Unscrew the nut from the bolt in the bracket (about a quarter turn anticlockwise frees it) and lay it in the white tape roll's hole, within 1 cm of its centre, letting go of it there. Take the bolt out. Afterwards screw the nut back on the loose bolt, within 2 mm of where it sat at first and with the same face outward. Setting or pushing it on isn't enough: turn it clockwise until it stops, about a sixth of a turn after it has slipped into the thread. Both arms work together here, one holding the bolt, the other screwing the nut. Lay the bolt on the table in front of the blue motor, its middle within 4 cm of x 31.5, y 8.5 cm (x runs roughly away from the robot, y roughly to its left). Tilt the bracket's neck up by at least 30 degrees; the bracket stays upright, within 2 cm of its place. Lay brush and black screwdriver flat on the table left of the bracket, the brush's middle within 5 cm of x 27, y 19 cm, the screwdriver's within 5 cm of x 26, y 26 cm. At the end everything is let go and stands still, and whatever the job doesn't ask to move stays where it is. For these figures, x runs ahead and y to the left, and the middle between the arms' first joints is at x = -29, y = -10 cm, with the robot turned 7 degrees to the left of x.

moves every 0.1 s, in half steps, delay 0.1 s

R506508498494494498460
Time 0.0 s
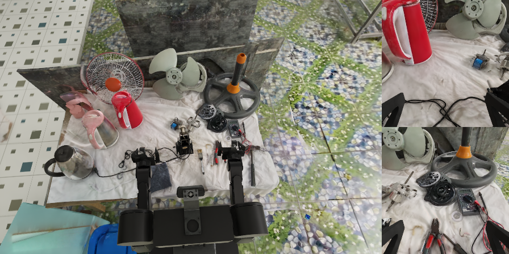C561 R550795390496534594600503503099e567809274 L434797382495535594600500505099e429810265

R514512499492488496460
R534520498487482487460
R548534497479476483467
R554536497479476483483
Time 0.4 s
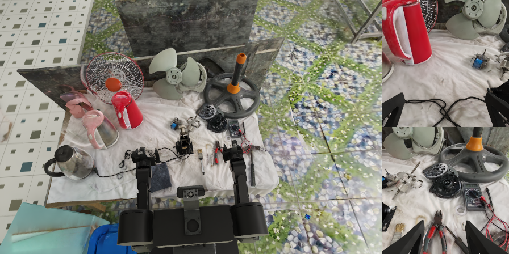C561 R551800388483545588598500519038e576807275 L434797382495535594600500505099e429810265

R554538499479476483495
R548540499479476485500
R550538503479476483500
R544538505479476485500
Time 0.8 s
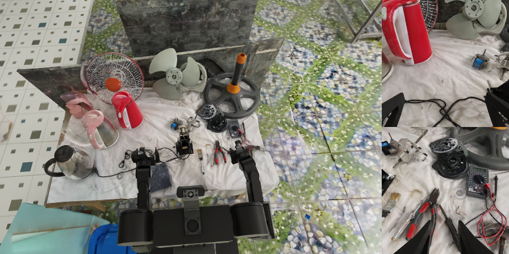C561 R558809385471561574592496539032e593799277 L434797382495535594600500505099e429810265

R540540506479474485500
R530546504477472485500
R530550504475474485500
R526548504477474485500
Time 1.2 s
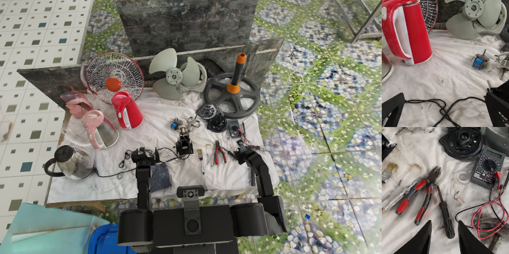C561 R563818385464574556582496557032e603792284 L434797382495535594600500505099e429810265

R522550505477474485500
R518548505481478489500
R516542507484484491500
R514536503486488491500
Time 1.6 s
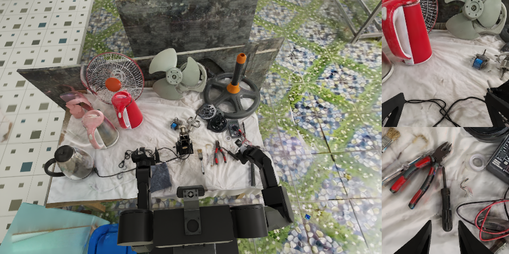C561 R565826384462583540571499570032e608787292 L434797382495535594600500505099e429810265

R510524505492492494500
R508516506
R510516505
R508516504
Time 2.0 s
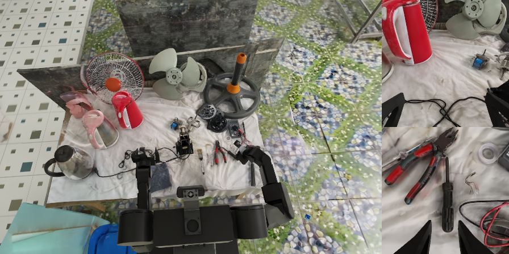C561 R566832384462586534568501573032e608785295 L434797382495535594600500505099e429810265

R504514504498498498500
R502514504
R502514508
R500510506
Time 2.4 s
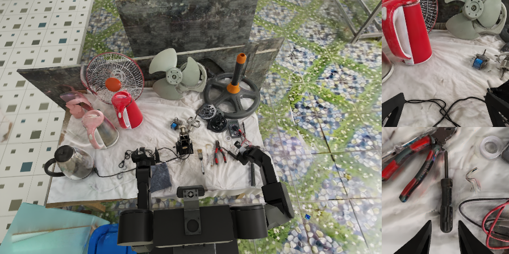C561 R567835384463587533568501574032e608785295 L434797382495535594600500505099e429810265

R498504504
R496500506
R496500506
R496500506
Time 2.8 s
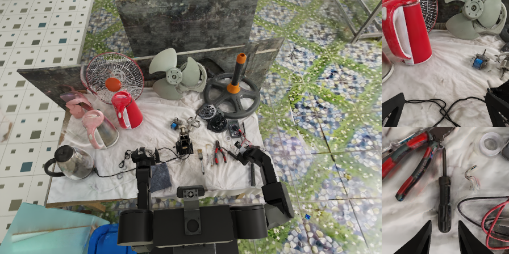C561 R568836384463587533568501573032e608785296 L434797382495535594600500505099e429810265

R496498504
R496498504
hold
hold
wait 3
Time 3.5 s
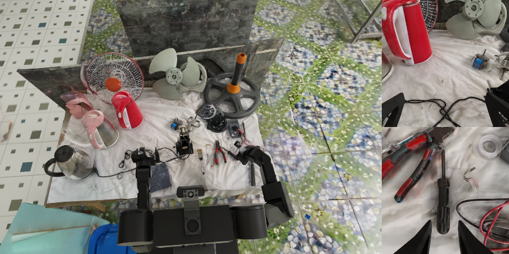C561 R567835385463587534568500574032e608785296 L434797382495535594600500505099e429810265

hold
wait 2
R498510498
R498520498500502500500
R496532494
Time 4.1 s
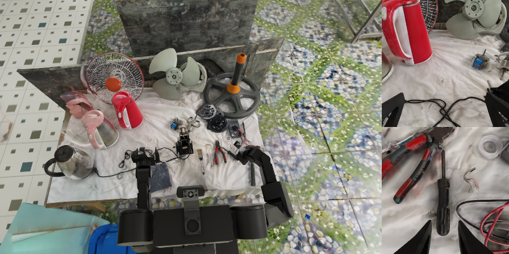C561 R567836385463586534568500574032e607786296 L434797382495535594600500505099e429810265

R496540492498504500500
R500536492
R501532490
R505524490
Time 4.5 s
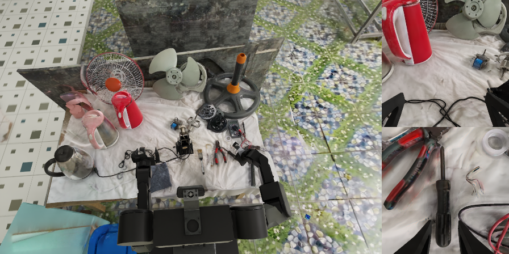C561 R566841386464586535569499573032e606787297 L434797382495535594600500505099e429810265

R503516490
R500508492
R500508492
R500508492498500500468
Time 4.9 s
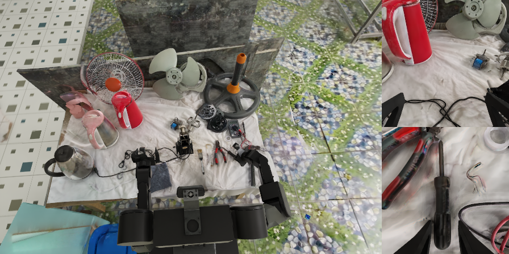C561 R567843386464586535569499572032e606787297 L434797382495535594600500505099e429810265

R500508492498500500468
R500506492498500500482
R500506492498500500483
R500506492498500500483
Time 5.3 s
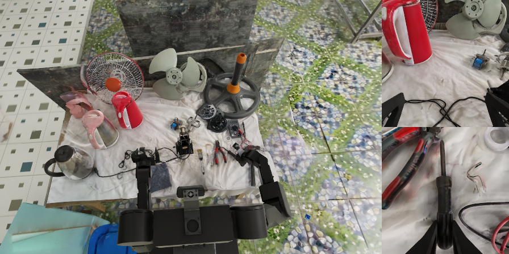C561 R567843386464586535569499572018e606787297 L434797382495535594600500505099e429810265

R500506494498500500483
R500506494
R500504494
R500504494 L502480494500506504460
R500502494 L505462490498512506460
R500490494 L509436486499524512468
R500476496 L511422491501532518489
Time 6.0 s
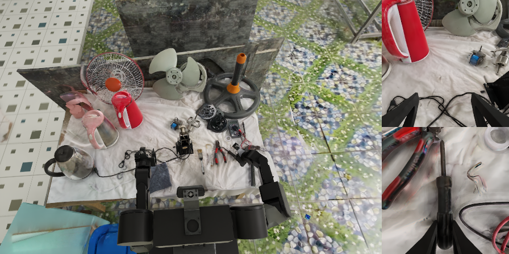C561 R566843385464587535569500572018e606787296 L436796380501539592600501499058e426809265

R504436500502498500490 L514418497505532520500
R507398510504496500490 L524424497503534518500
R509380523512490499490 L528442498501530516500
R516380531514486497490 L520448503505522516500
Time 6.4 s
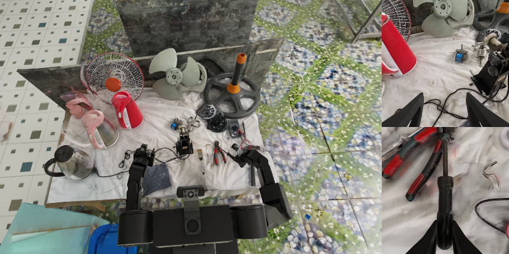C561 R564834380461588527566506575017e608786296 L441783378519542589595514473052e411804272

R512382533512484499490 L526458502501524512500
R514408535514490497490 L518468501502516508500
R506416528512488497490 L514468505503514510500
R495412520508482498490 L528474502499520510500
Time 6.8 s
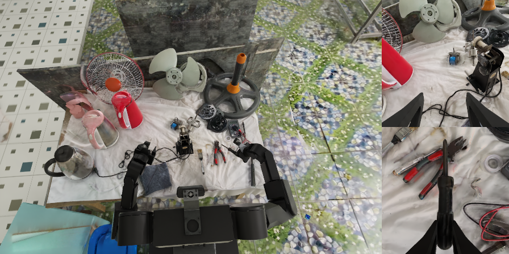C561 R564821381458588524558506581017e612780300 L445778378528545585590518461052e405800278

R490392529512478497490 L530464506501522512500
R500414528512486497490e536438538 L516472505502514508500
R489426523510486497490e534436540 L518478505501516510500
R483426513506480494490 L528482502497520512500
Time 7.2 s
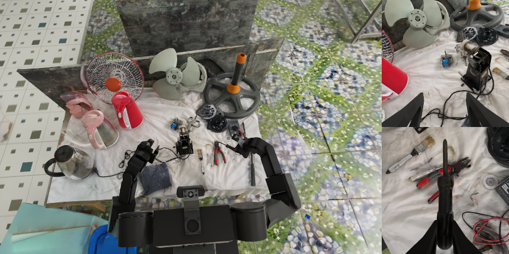C561 R560810383455587519548505588017e614774306 L450774378537548580583523449052e401797285

R465406524510476497490 L529474510499522512500
R477426521510484499490e518444543 L519482509502514508500
R467440520510486501490e513442545 L513492511499512510500
R469444512506482494490 L526494508495518512500
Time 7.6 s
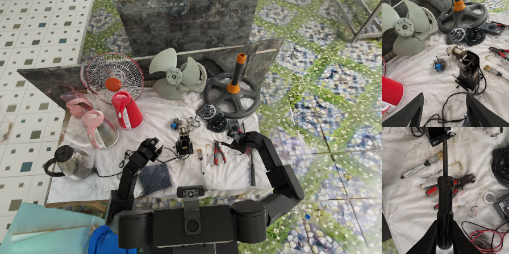C561 R553800385452586515537504593017e616767314 L456770378543550575575527440052e398794292

R451426521508478496490 L529484512497522512500e469458556
R459438520510484501490e497452548 L517486511500514508500e470462538
R445450519508482504490e493452552 L512498509497512512500
R449456511504478496490 L528500508495518512500
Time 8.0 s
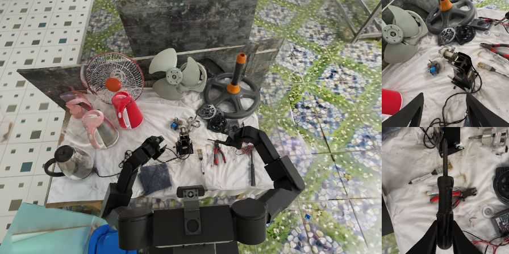C561 R543793385451587509524504597017e614760323 L462769379549555568564530429052e394788301

R443444523508480498490 L533492514497522512500
R449454521508486504490 L519492513498514506500e480462539
R445462517506484504490e481452551 L517498513498512508500e480460537
R445464519504482500490e479438559 L521504509497518514500
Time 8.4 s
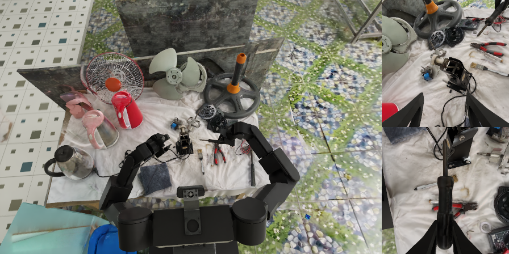C561 R531789386449586503511503599017e609756332 L468768380554559560552533421052e393783308

R442456525506480496490 L531498514497520512500
R453462519504488502490 L519498513498512508500
R445472515504484502490e467462546 L525500512498514508500e492462538
R443472519504482500490e461450552 L535504510496520508500e495454546
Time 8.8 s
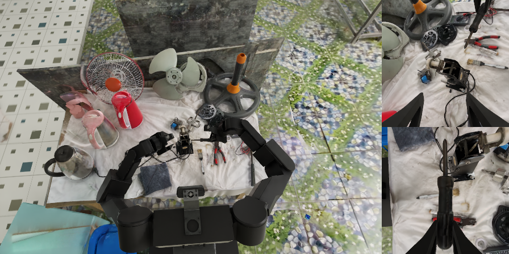C561 R522786388450586498500503600017e603751341 L472768381556563553541534416052e392777314

R432462526506480498490 L531504514497522514500
R445466517506486502490 L511506515497510510500
R455476515504488502490 L533514518496514508500
R461476518504488500490e466456534 L553524517495522510500e527470554
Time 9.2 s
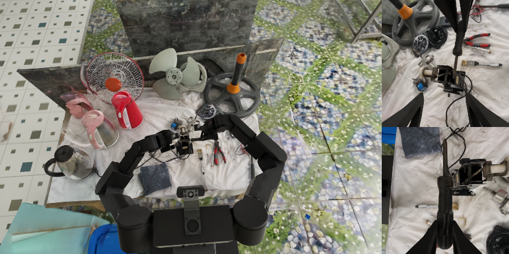C561 R510784389451587491486502599017e594745350 L478770382558569543525535410052e393771323

R467470520504492500490e472450530 L549512517496516506500e521470547
R485468515506496498490 L529518518498506506500
R501476514 L527526520
R503482510 L535530518
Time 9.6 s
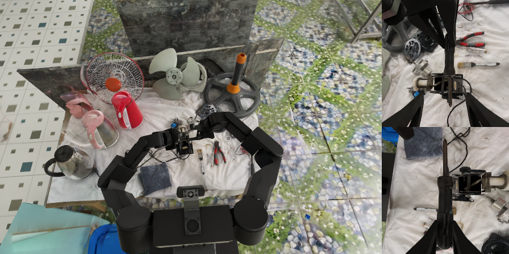C561 R506783390452587489482502598017e590742353 L486774385559572538518535408052e396768328

R503480510 L525520510
R503480510e506472504 L518520507
R502480508e506470504 L516518509
R508486508 L518520507
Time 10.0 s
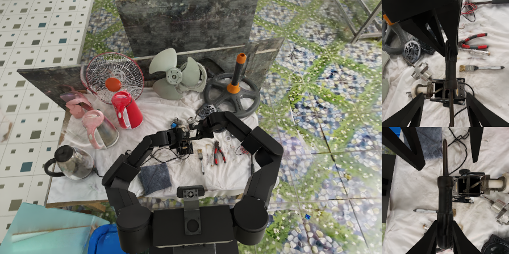C561 R505781391451587490482501598017e590740354 L489777387559571538518535408052e400769330

R508496502 L516520505
R508500500 L514520505
R504500500 L512518501
L512520501
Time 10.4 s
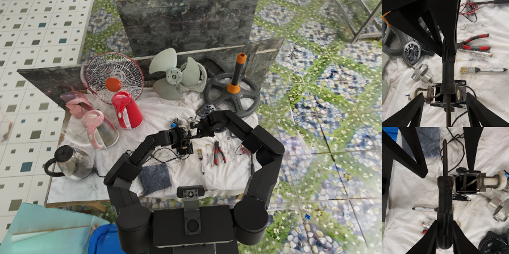C561 R506781391451587491483501599017e590739354 L491778389559571539518535408052e402770331

L512522503
L510520499
L508516496
L506512496
